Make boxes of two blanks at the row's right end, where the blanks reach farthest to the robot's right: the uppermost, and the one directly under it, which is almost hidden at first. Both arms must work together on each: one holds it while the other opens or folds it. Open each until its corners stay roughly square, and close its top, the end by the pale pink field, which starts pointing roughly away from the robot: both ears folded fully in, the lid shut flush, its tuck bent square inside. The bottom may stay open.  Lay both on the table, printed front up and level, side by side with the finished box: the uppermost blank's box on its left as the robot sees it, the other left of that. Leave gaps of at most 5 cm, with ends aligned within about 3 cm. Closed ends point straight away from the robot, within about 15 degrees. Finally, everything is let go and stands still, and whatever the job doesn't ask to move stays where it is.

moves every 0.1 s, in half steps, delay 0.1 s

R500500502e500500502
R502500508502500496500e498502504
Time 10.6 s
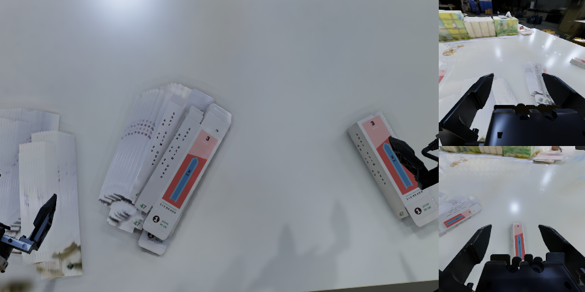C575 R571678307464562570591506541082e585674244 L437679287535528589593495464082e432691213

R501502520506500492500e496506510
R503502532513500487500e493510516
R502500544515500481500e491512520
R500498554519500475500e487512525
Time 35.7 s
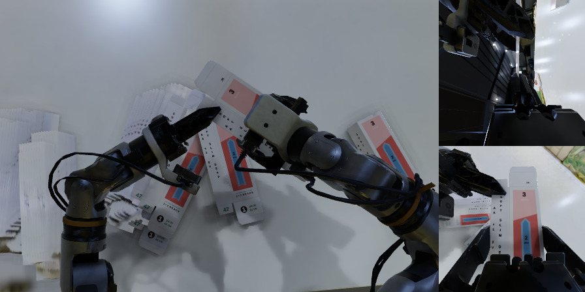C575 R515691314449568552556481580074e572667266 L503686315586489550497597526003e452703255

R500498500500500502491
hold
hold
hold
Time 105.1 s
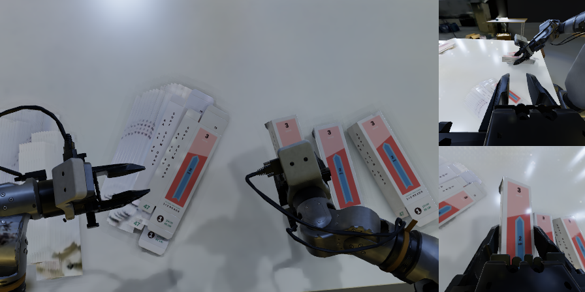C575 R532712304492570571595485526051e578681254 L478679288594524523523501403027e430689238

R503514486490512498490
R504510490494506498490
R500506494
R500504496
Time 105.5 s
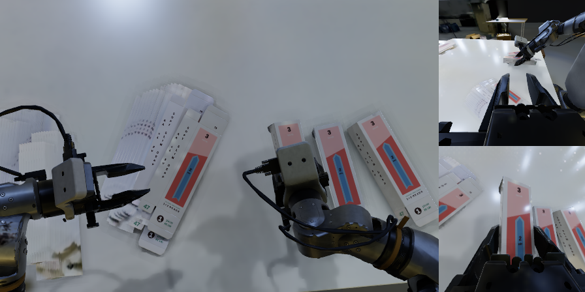C575 R533713303497573568597485520051e577682256 L478679288594524523523501403027e430689238

R498504496
R498504498
R498504498
hold
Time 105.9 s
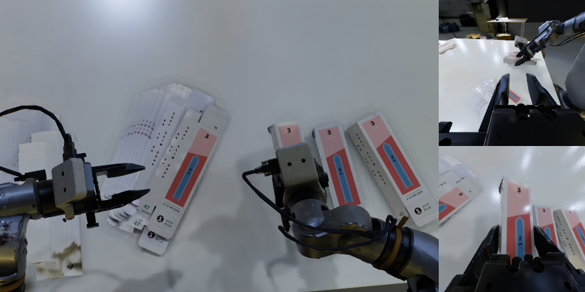C575 R533714302498573568597485520051e577682256 L478679288594524523523501403027e430689238

hold
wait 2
R506516504494502498490
R510528510488502497490
R510528510488502497490
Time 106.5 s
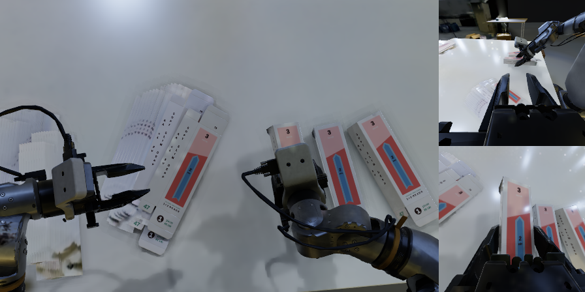C575 R533715302498575566597485520051e577683256 L478679288594524523523501403027e430689238

R508524508494502498490
R504522506
R506522508498500498490
R508518508
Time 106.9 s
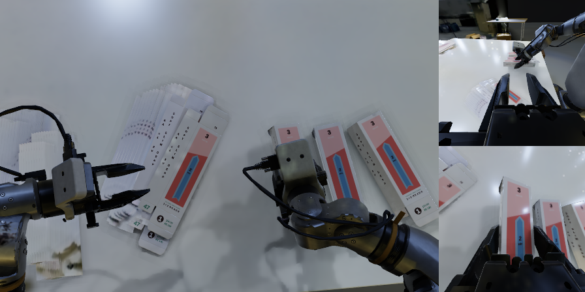C575 R534720303499578563597486520051e576684256 L478679288594524523523501403027e430689238

R506514506
R504514504
R502514504
R502512502
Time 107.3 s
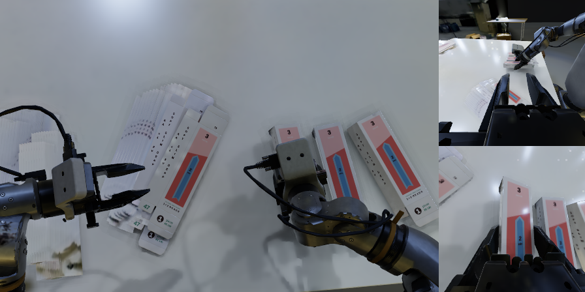C575 R534723304499579562597485520051e576684256 L478679288594524523523501403027e430689238

R500504502502500498514
R500500502502500500510
R498500502500502500512
R498498504502502500505
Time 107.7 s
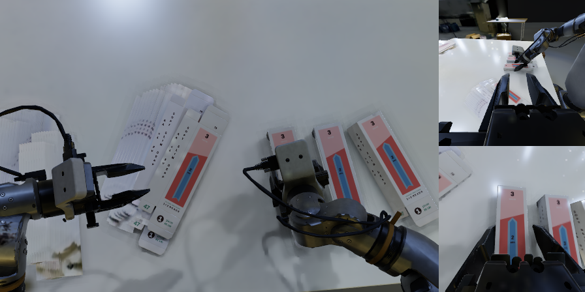C575 R534724304499579562597485521061e576685255 L478679288594524523523501403027e430689238

hold
hold
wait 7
R496486498
R494470498
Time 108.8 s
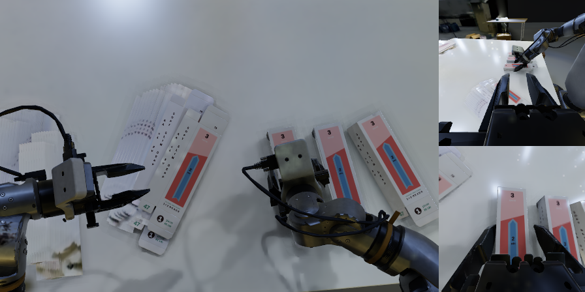C575 R534724304500578562597485520065e575686256 L478679288594524523523501403027e430689238

R486454495508496502500
R486446493518494505500
R497424480528494507517
R509404466534494509517
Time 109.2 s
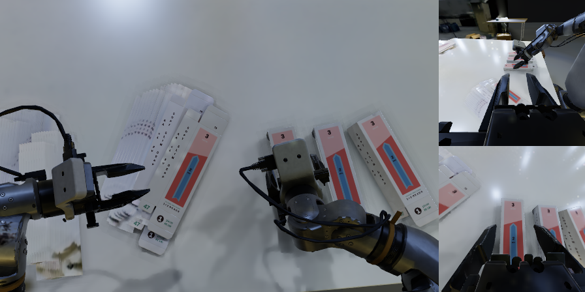C575 R532716304498573568597484520068e577683255 L478679288594524523523501403027e430689238

R528390459536494510510
R536392456534492509500
R523428471522494507500
R501458488514494507500
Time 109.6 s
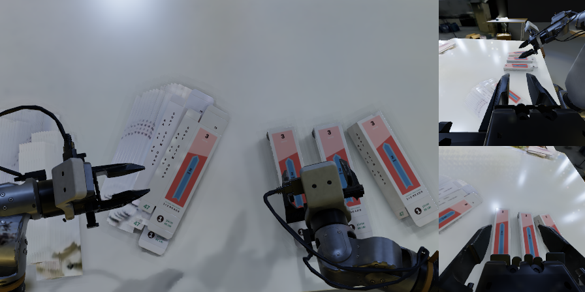C575 R539700298496559581597483518081e584675246 L478679288594524523523501403027e430689238

R490482500506496504500
R496498496e502494498
R500504494
R500506494
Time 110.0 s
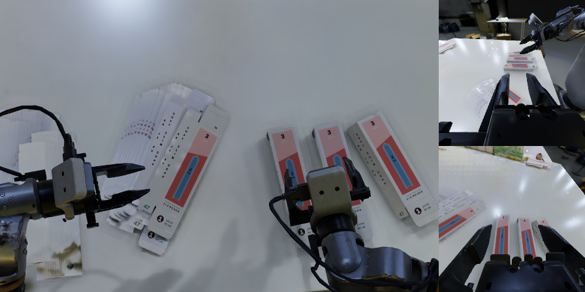C575 R539695298492554584597484519081e586674243 L478679288594524523523501403027e430689238

R498506494
R498504496
R498502498e502494498
hold
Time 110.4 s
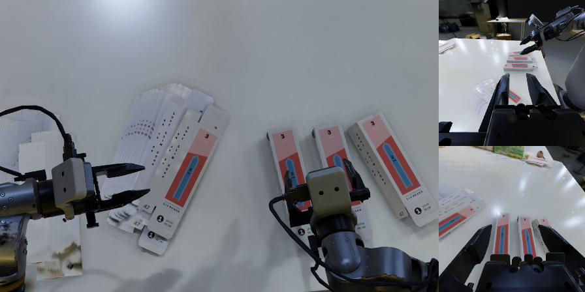C575 R539696297493555583597484519081e586674243 L478679288594524523523501403027e430689238

hold
hold
hold
hold
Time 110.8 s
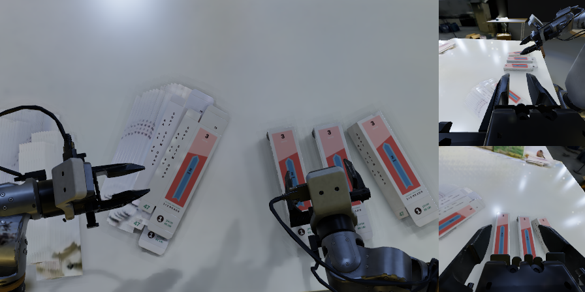C575 R539696297493555583597484519081e586673243 L478679288594524523523501403027e430689238

hold
hold
hold
hold
